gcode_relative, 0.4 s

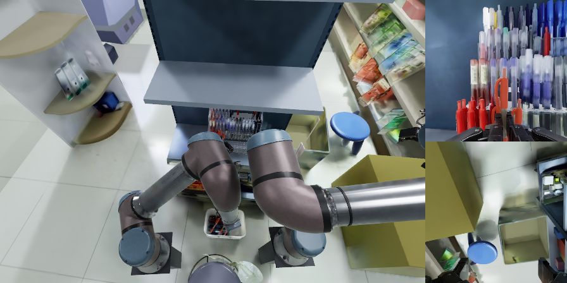R 243 -661 432, 43 -21 -88, 42 91 -1, 87. L 514 -25 122, 100 -1 -7, -1 -100 -3, 8. Camera -102 23 998, 57 -1 -82, -4 -100 -2

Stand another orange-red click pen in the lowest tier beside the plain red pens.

T1 G91 G1 X0.0 Y0.0 Z0.0 A0.0 B0.0 C0.0 S87.5
T2 G91 G1 X0.3 Y1.0 Z-18.9 A0.0 B0.0 C0.0 S0.4
